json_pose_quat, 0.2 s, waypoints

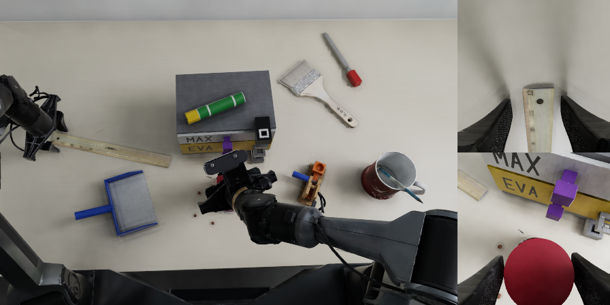R 218 -25 99, 51 21 -83, 39 -92 1, 70. L 369 402 13, -1 -8 -100, 97 -23 1, 51. Camera -3 -2 848, 36 -3 -93, -3 -100 2
{"right": {"position": [0.218, -0.025, 0.099], "rotation": [0.052, -0.938, -0.190, -0.284], "gripper": 0.070}, "left": {"position": [0.369, 0.402, 0.013], "rotation": [0.028, 0.785, 0.618, -0.027], "gripper": 0.051}}

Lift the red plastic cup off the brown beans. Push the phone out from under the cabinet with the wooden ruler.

{"right": {"position": [0.217, -0.027, 0.097], "rotation": [0.056, -0.939, -0.193, -0.280], "gripper": 0.063}, "left": {"position": [0.369, 0.401, 0.012], "rotation": [0.033, 0.786, 0.616, -0.026], "gripper": 0.026}}
